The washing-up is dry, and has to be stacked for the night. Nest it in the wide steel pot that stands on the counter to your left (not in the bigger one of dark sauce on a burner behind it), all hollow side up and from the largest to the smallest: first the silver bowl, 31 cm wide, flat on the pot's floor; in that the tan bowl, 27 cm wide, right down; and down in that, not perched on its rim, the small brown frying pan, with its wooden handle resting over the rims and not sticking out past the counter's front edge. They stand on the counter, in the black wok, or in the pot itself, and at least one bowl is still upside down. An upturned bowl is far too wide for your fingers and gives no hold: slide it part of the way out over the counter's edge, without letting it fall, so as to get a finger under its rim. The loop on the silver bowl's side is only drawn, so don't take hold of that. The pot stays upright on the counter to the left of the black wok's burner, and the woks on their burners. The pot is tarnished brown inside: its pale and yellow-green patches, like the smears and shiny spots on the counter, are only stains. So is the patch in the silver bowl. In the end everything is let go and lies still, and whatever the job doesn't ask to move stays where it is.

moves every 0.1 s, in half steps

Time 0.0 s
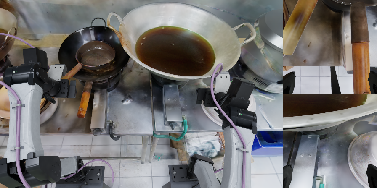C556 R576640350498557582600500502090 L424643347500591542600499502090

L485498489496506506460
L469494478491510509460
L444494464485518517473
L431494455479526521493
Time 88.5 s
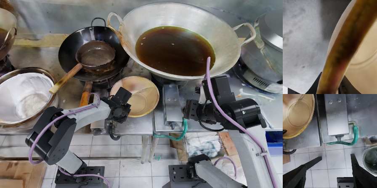C556 R552642324484587546597523489056 L485700351522591535542459581015

L502496504500498500487
L502496504500498500487
L502496504500498500487
L502498502
L500498502
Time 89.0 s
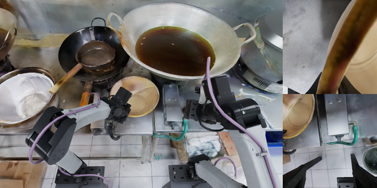C556 R552642324484587546597523489056 L485700351522591535542459581015

L500500500
L498500498
L496498494
L497496492
L495482482
L494468472
L492448449
L493430433
L496418418506500496490
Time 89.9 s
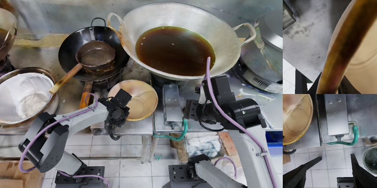C556 R552642324484587546597523489056 L483696342518594529542466584014

L500410418513500493490
L503424454517498491490
L505446490519496489490
L507466517519494491490
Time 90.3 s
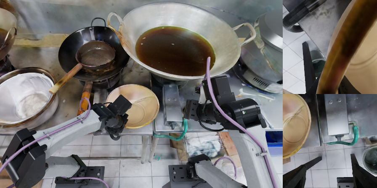C556 R552642324484587546597523489056 L482689330518594527544467584014

L508472525519494491490
L512470527521496489490
L516470529521498489490
L516470529521498489490
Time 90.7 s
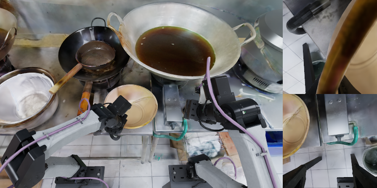C556 R552642324484587546597523489056 L481689331517594528543467584014

L518470527519500489490
L516476523515500489490
L515486517511500493490
L509494511504500496490
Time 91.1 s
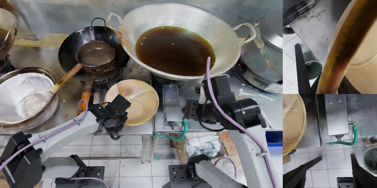C556 R552642324484587546597523489056 L483686334521591535541459582014

L506498504
hold
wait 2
L508486478498510502490
L511472457496518502490
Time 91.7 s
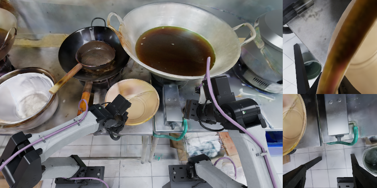C556 R552642324484587546597523489056 L484685333521591535542459581014

L507442426494528504490
L501414406494534502490
L485390401498536498490
L467384401498536496490
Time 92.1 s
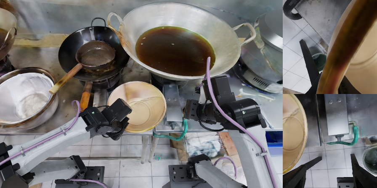C556 R552642324484587546597523489056 L486675323527591533552458574014

L442390412500528496490
L425396421500524498490
L418398442506514496490
L416398462511506493490
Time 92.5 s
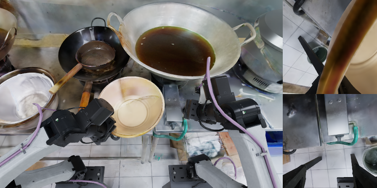C556 R552642324484587546597523489056 L476653312537585536556448565014

L420402494519492489490
L428406519523484490490
L439418538523480492490
L448424551523478492490
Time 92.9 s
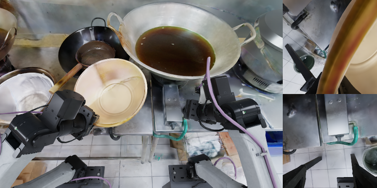C556 R552642324484587546597523489056 L462638317534578553541437566014

L456434555523478494490
L462440553521480493490
L477448544519488493490
L473450548519486493490
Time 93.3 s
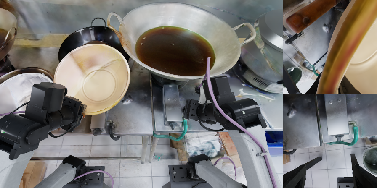C556 R552642324484587546597523489056 L451632323522573564529432568014

L466448554521482491490
L472448550521484491490
L464444552525482492490
L458442553525480492490
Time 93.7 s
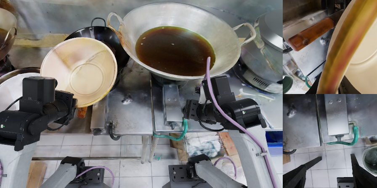C556 R552642324484587546597523489056 L443630328512573567519432571014

L463444548525484492490
L455444547525480494490
L449446547524480496490
L457450543522486496490
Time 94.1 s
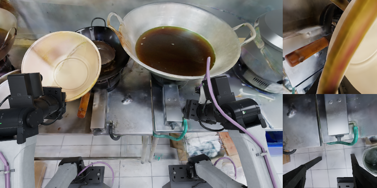C556 R552642324484587546597523489056 L433628331500571571505429571014

L447452542522482496490
L441452542522480498490
L447452540522484498490
L439454540522482500490
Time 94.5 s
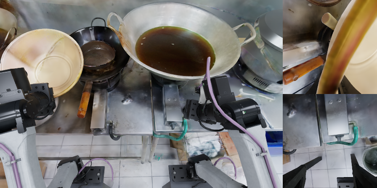C556 R552642324484587546597523489056 L420626333486570570489429569014

L433456537520482499490
L433456535520484499490
L428462533518482501490
L428468531516482501490
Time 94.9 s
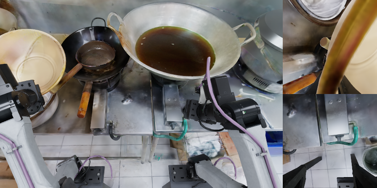C556 R552642324484587546597523489056 L408626334474571565475430567014

L432472529516484501490
L428482525512484499490
L424490523510482497490
L430492521508484497490
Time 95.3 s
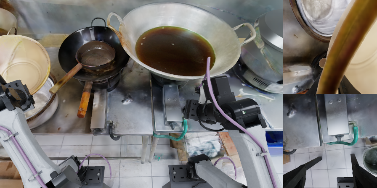C556 R552642324484587546597523489056 L396630333467575558463434565014

L434504519504484494490
L437514514503482492490
L445512512502484494490
L447524512499484490490
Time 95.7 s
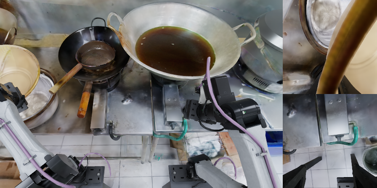C556 R552642324484587546597523489056 L387636331465581548451441564014

L449538512495486488490
L455540513495488486490
L458552521491492485490
L462560525489496483490
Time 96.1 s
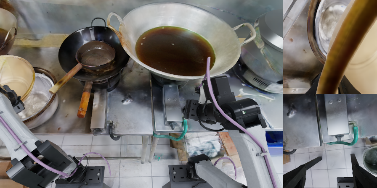C556 R552642324484587546597523489056 L380644331468587538442451565014

L466564530489498483490
L467568540489500485490
L469568546491502487490
L472566550495504490490
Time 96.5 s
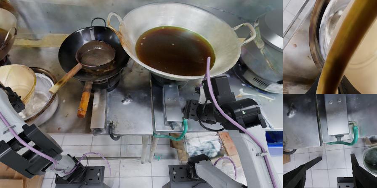C556 R552642324484587546597523489056 L375654334474592529438461568014

L476570556497504490490
L480572559499504490490
L482566553499504490490
L483574549499502490490
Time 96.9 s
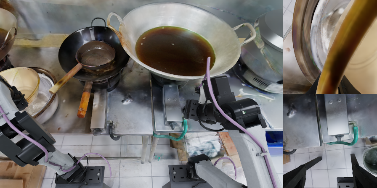C556 R552642324484587546597523489056 L371664341478594525438466570014

L483578547497502488490
L489564537499500490490
L494564530499500490490
L498558524499500490490
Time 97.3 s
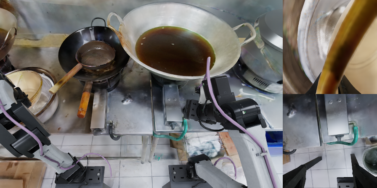C556 R552642324484587546597523489056 L367675347480595523437470571014

L501550520499502490490
L503554514499502490490
L507552511499502490490
L512548507501502490490
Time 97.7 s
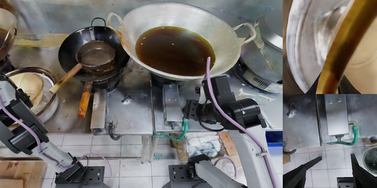C556 R552642324484587546597523489056 L366681349481596522436471571014

L512540507501502490490
L512536505501502492490
L512534505501502492490
L514534503501502490490
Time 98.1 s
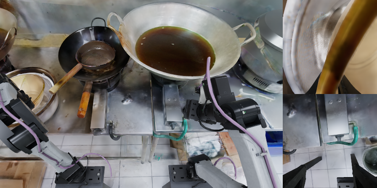C556 R552642324484587546597523489056 L365683349481596522436471571014

L514536503499502490490
L516538501499502490490
L516534501499502490490
L518528499499502490490
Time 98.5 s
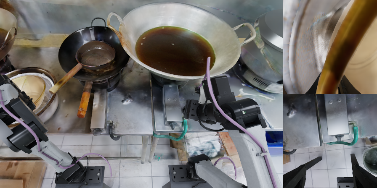C556 R552642324484587546597523489056 L365686349481596522436471571014

L516522501501502490490
L516520501501502490490
L516518501501502490490
L518518499499502490490
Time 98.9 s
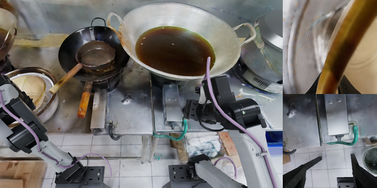C556 R552642324484587546597523489056 L365687350481596522436471571014

L518518499499502490490
L516516499499502490490
L514514499499502492490
L510510499498502494490
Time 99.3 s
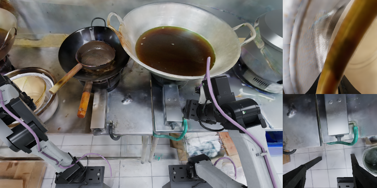C556 R552642324484587546597523489056 L366687350482596522436471571014

L510510499498502494490
L510510497
L508510497
L508510497
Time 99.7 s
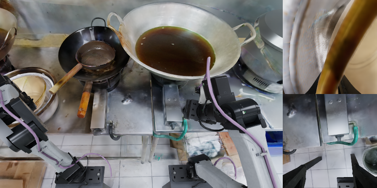C556 R552642324484587546597523489056 L366687350483596523435471571014

L508510497
L508510497
hold
L498492498
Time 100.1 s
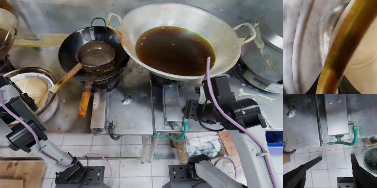C556 R552642324484587546597523489056 L367690350486597522435474571014

L498492498
L498492498
L498492498
L498492498
L498492498
L498492498
L498492498
L498492500
L500494500500500502526
L500494500500498502526
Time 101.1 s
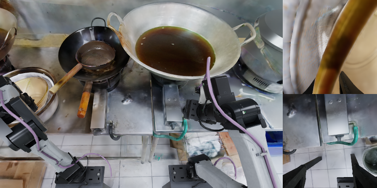C556 R552642324484587546597523489056 L366689351484596524436472572028

L500494498500498500521
L511504489494498496500
L511508487494498494500
L509506489494498496500
L509500489494498496500
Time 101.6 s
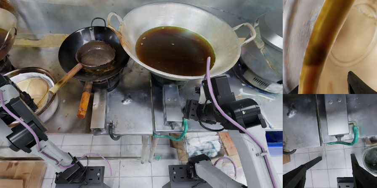C556 R552642324484587546597523489056 L366688351483595525437470572039

L511496489494498496500
L511480487496498496500
L511468485
L513444481
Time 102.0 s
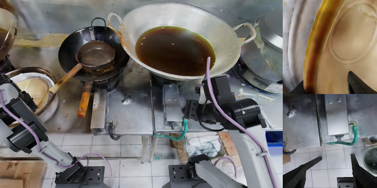C556 R552642324484587546597523489056 L367686350484596523437472572039

L515428481
L515426489500508502500
L512428503502516506500
L515448515499530508500
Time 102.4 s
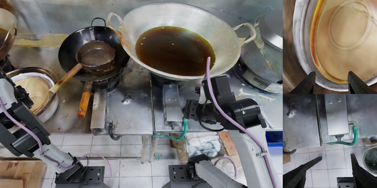C556 R552642324484587546597523489056 L369672349483595525441470575039

L521468521497540508500
L520480525497548510500
L520478531499550512500
L518472535501552514500
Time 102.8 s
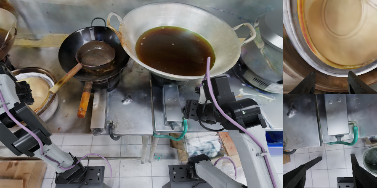C556 R552642324484587546597523489056 L374668353484595527461469587039

L515468539503552516500
L515470539503554516500
L515472537503554516500
L517472539503554516500
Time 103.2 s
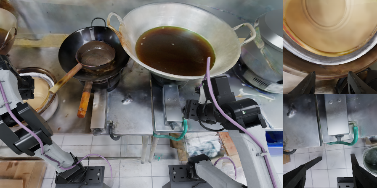C556 R552642324484587546597523489056 L377662358484593532489466593039

L517472539503552518500
L519474539503552518500
L519476539503552518500
L519478539503554518500
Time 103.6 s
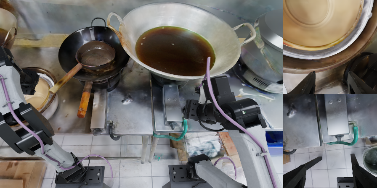C556 R552642324484587546597523489056 L380658363485592536513465593039

L519478539503554518500
L519478541505554518500
L519480541505552518500
L521482544505552518500
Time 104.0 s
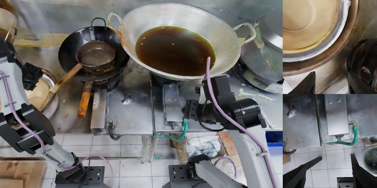C556 R552642324484587546597523489056 L385651368487589543544467583039

L523484546505552518500
L525484546505552518500
L523486548505552518500
L525488548505552520500
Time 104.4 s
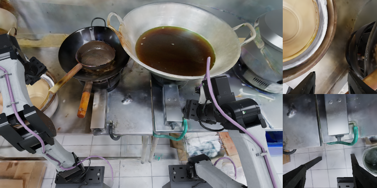C556 R552642324484587546597523489056 L390646372489587548565470570039

L525492550505552520500
L529496550505552520500
L529496550505552518500
L529498550505552518500
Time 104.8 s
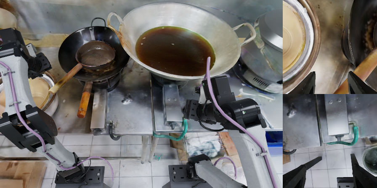C556 R552642324484587546597523489056 L397641377493584553585478547039

L531498550507552521500
L535502549505552520500
L537504549505552520500
L537504549505552520500
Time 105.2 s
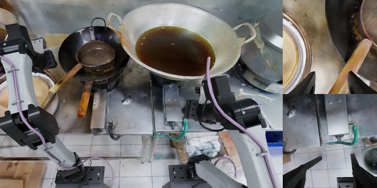C556 R552642324484587546597523489056 L403638381498583556597487523039

L537510547503552518500
L541520545501554518500
L543526543499554518500
L543534539497552516500
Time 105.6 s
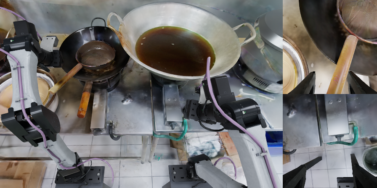C556 R552642324484587546597523489056 L411637384504583556600498497039

L540536537497546514500
L530536534497538510500
L524536532497532508500
L518534531498526504500
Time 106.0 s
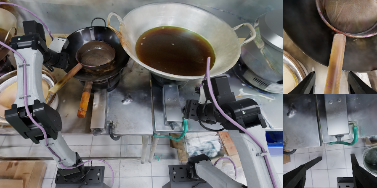C556 R552642324484587546597523489056 L416640386508584553597504478039

L516532529498520502500
L514530529498518502500
L514530527498516500500
L514532529498516500500
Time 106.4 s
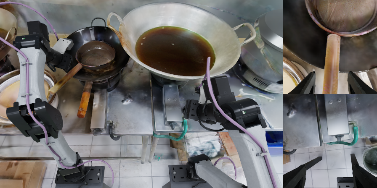C556 R552642324484587546597523489056 L419641386510585551595507470039

L512532529498514500500
L506528526498510498500
L502524526498506496500
L500522524
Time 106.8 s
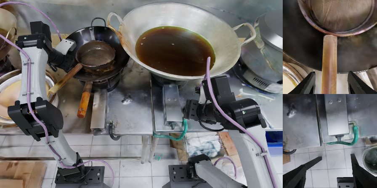C556 R552642324484587546597523489056 L420643387511586549593508465039

L500522524
L500522524
L498520522
L497510518
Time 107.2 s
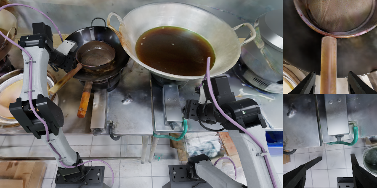C556 R552642324484587546597523489056 L421646389514587547593505463039

L497498512
L497492508
L498494504
L498496502
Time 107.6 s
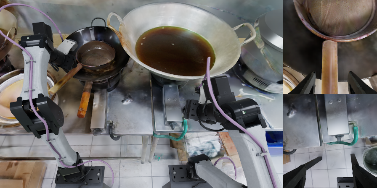C556 R552642324484587546597523489056 L421646390514586549593506463039

hold
hold
hold
L502512506502500500519
L503528512502500500519
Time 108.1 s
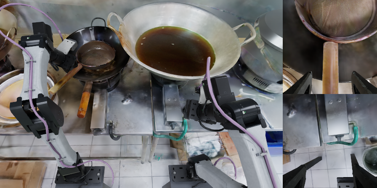C556 R552642324484587546597523489056 L421645391514586550593506463048

L504550522500500498510
L506560526
L510558533
L512558535
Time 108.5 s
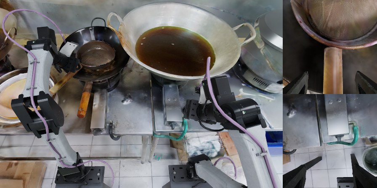C556 R552642324484587546597523489056 L421652394514585550593506463057

L512558533
L508546523
L505538516
L505536512
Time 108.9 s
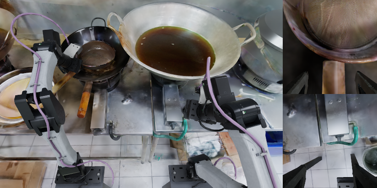C556 R552642324484587546597523489056 L422657398515584552593506463057

L505538510
L505542508
L505542508
L506540506
